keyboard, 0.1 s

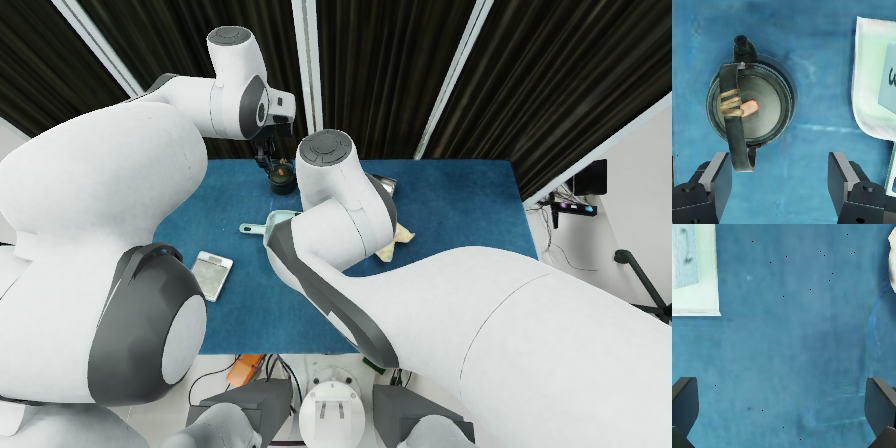R -11 644 241, 0 100 -1, 100 0 -6, 85. L -170 657 471, 0 100 0, 3 0 -100, 50. Camera 845, 1 92 39, 100 -1 0

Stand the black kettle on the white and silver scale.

L> d1 f3 w1
